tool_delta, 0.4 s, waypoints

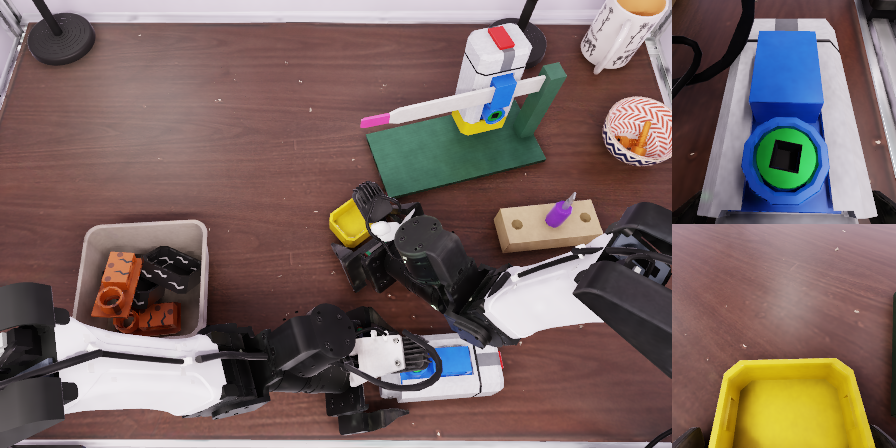R 43 710 325, -53 51 67, 78 0 62, 94. L 77 694 120, 80 59 5, 7 -1 -100, 93. Camera 723, 0 90 43, 100 0 0

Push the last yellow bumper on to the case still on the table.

R511503505501502499501 L511498504501504500501
